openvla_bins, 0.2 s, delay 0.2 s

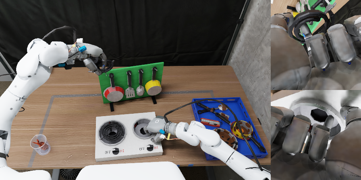R 78 245 1057, -5 61 79, 49 70 -51, 17, tips -59 -150 230, -56 -173 230, -30 -144 134, -9 -147 130, 10 -154 122. L -147 -82 892, 14 67 73, 18 -74 64, 15, tips -57 156 221, -58 182 223, -30 153 127, -9 155 123, 10 161 115. Camera 1013, 0 -66 -75

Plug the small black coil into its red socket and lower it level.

145 130 114 128 128 128 52 128 128 128 128 128 128 128 128 128 128 128 128 128 128 128 152 160 140 129 136 137 0 128 128 128 128 128 128 128 128 128 128 128 128 128 128 128
